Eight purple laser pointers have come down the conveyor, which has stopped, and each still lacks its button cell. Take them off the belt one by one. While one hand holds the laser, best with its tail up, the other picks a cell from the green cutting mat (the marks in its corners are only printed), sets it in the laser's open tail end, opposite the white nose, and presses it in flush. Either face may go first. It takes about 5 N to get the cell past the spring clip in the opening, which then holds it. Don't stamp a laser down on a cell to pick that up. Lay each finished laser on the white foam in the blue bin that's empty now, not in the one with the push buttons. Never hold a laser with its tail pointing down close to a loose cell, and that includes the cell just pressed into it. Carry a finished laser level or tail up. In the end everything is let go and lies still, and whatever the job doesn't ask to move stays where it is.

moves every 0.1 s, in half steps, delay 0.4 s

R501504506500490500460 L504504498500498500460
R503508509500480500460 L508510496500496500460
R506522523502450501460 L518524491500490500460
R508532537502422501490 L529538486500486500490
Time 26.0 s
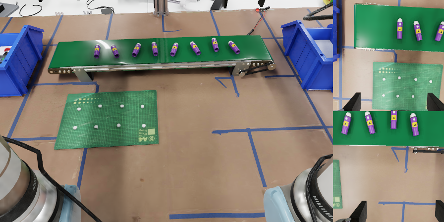C550 R546585403499600497600501508089 L431581406500600501600500509089

R514546551503392502460 L544558479500478500460
R514556561502370504473 L557572474500470500462
R517562567502356504484 L572592467500462500477
R517566570502348504484 L581606461500456500477
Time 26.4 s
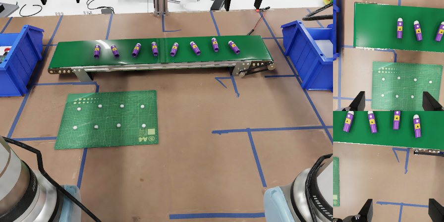C550 R547586404499600497599501517068 L431582406500600500599500511072

R518566573503342502500 L588616457500454500483
R518566576503340502500 L592622454500452500494
R518568576503340502500 L596628452500450500500
R518568576503340502500 L598630453500448500500
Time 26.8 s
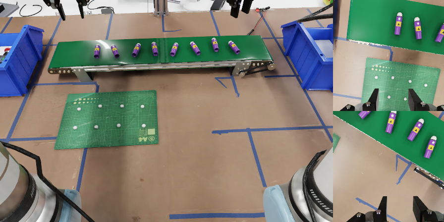C550 R548592411499600497578502562035 L438591403500600500597500522038

R518568576503340502500 L599630452500448500500
R518568576503340502500 L599630452500448500500
R518568576502340501500 L597630451501448498500
R518568576502340501500 L597630451501448498500
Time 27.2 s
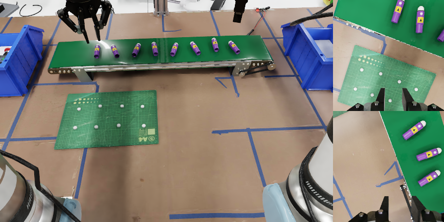C550 R550600420499600498523502597033 L448605398499600500591500541026

R518568576502340501500 L593626453500450500500
R520568577502338501500 L592622454498452499500
R518568576502340501500 L584612459498456499500
R519566574502342501500 L575602462498460499500
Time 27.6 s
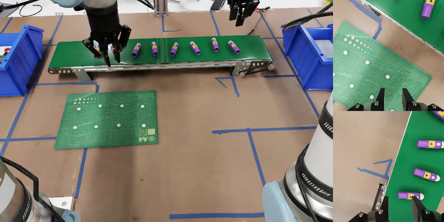C550 R552609429500600499457501590033 L460621393499600500580500560026

R518560569503356499500 L564586467500466500500
R516554562503370499500 L554572471500472500500
R513542548503398499500 L541554480500480500500
R510532538502422501500 L530540484500486500500
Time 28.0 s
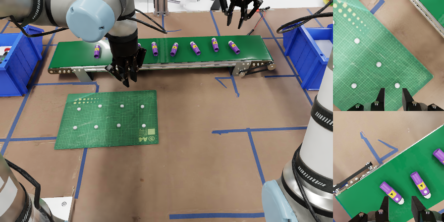C550 R554617438500600499410500543033 L471635387500600500566500575026

R507520525500450500500 L520526489500490500500
R504512515500472500500 L512514494
R503506509500486500500 L506508495
R501502506500494500500 L502504497
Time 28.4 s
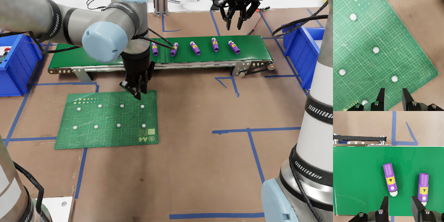C550 R556624445500600500401500489033 L478644384500600500556500583026

R502502504
hold
hold
hold
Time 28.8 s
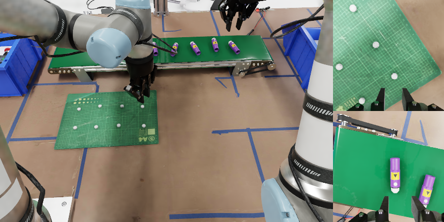C550 R556626447500600500404500473033 L480646383500600500553500585026

hold
hold
hold
R503510492 L498510503
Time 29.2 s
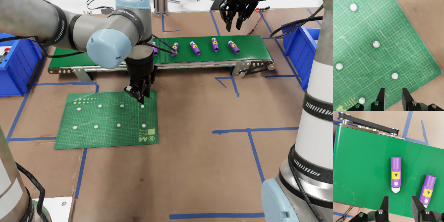C550 R557626447500600500404500473033 L480647383500600500553500585026

R505520486 L495520507
R510544471 L492538512
R514562459 L487554515
R513568460 L488556514
R512570465 L489552512
R508560474 L493544507
R505552482 L494536505
R502538489 L498524503
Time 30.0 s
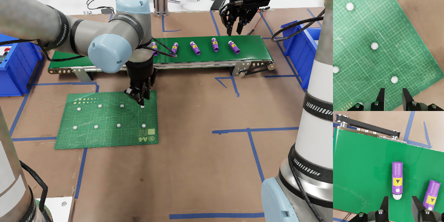C550 R558631445500600500404500473033 L479651384500600500553500585026

R500526493 L498516503
R501516496 L499508502
R501508496 L499504502
R499504497
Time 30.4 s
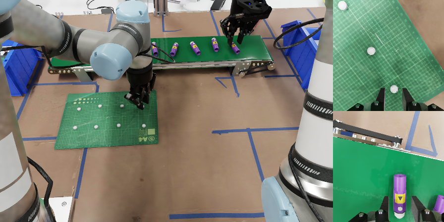C550 R559638442500600500404500473033 L478656385500600500553500585026

hold
hold
hold
hold
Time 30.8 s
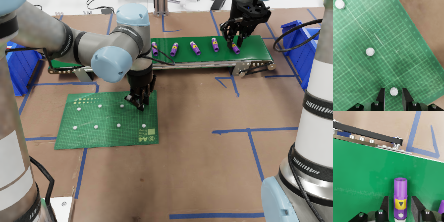C550 R559640441500600500404500473033 L478658385500600500553500585026

R500500500500500500468 L499500502500500500474
R500500500500500500468 L500500500500500500474
R500500500500500500468 L500500500500502500474
hold
R500500500500500500482 L500500500500500500484
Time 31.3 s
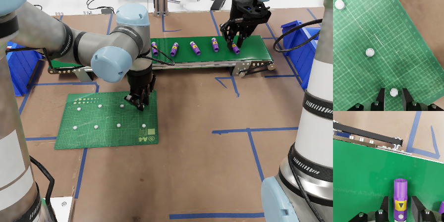C550 R559640441500600500404500473033 L478658385500600500553500585026

R500500500500500500483 L500500500500500500490
R500486500500500500483 L500492500500500500490
R500472500500500500483 L500484500500500500490
R495434497500504500490 L500462500
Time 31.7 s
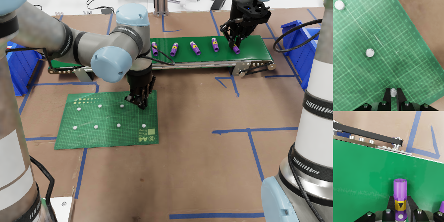C550 R559640441500600500404500473018 L478658385500600500554500584010

R492398497502510501490 L502440501
R472386488503530499490 L501408503
R452386479501550498490 L499384504
R421408463500582500490 L499360512498500496490
R396430450500608500490 L497342518496500492490
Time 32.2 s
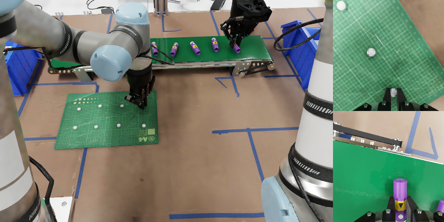C550 R559638441500600499404500473018 L478656385500600500554500584010

R374450440501630503490 L495334528492500487490
R360460432503644507490 L492330536490500483490
R352468429505648518490 L490330549487500476490
R347472426508650527490 L488334560485500473490
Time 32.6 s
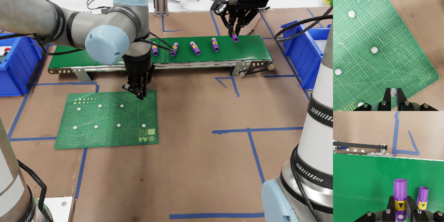C550 R554625438500600499400500492018 L478644385500600499554501584010

R344472426508648545490 L483340574479500466490
R343472425510644560490 L481346584477500462490
R344470426510636577490 L481358587477500460490
R347470429510628592490 L481370587477498460490
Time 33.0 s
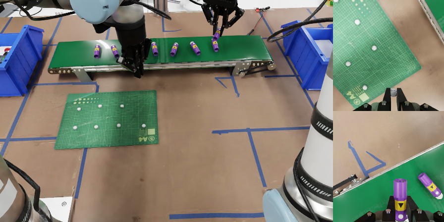C550 R538620431497600501412497547018 L477625390507600495554501584010

R349468430504618603490 L487388579477498462490
R351468431499610611490 L492404572479498466490
R356466430491598615490 L503428556482500470490
R361466431487588617490 L513448541484500474490
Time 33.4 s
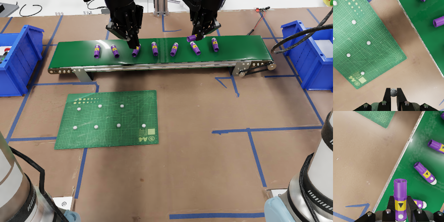C550 R519617422479597513457479588018 L475606399521597486554500584010

R379468436484572608490 L527476521488500479490
R394472442482558597490 L537498506491500484490
R419478452484542576490 L536510498494500491490
R440482464486530559490 L532514493496500495490
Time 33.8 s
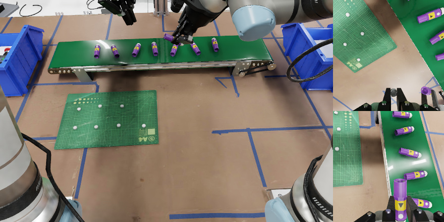C550 R501615415449580532515472595018 L474595408535591477554500584010

R462488474491518538490 L523512491
R477492484494510523490 L515510493
R487496491498504511490 L509506494
R493498495 L505504496
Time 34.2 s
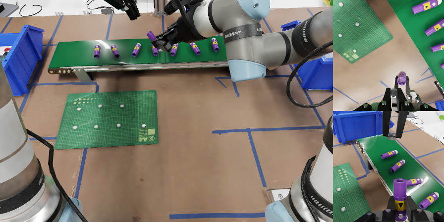C550 R488611408431558544548491587018 L478593410542587474554500584010

R497498498 L504502498
hold
hold
hold
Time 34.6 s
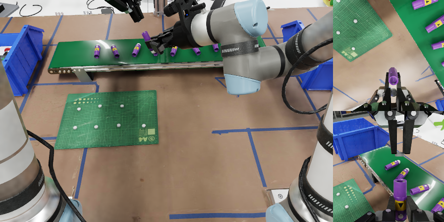C550 R485610406427550546553499585018 L480594409542587473554500584010

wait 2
L501510498
L505520496
L507532493
L510540492
L510536492
L510532492
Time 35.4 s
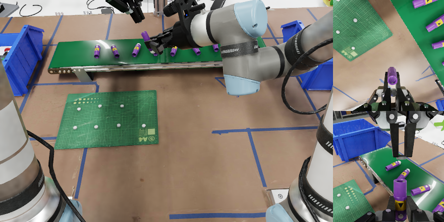C550 R484610406427550546553500585018 L480595408542587473554500584010

L509526494
L507522493
L505514496
L502510497
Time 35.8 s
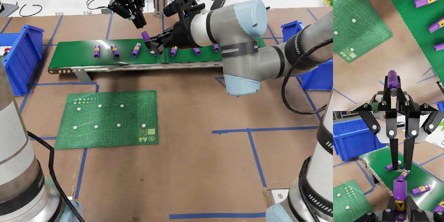C550 R484610406427550546553500585018 L481599408542587473554500584010

L501506498
hold
hold
hold
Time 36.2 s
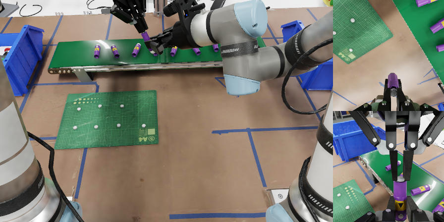C550 R484610406427550546553500585018 L482601407542587473554500584010

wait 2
L501500498500500500514
L501500498500500500509
L501500498500500500509
L501500498500500500509
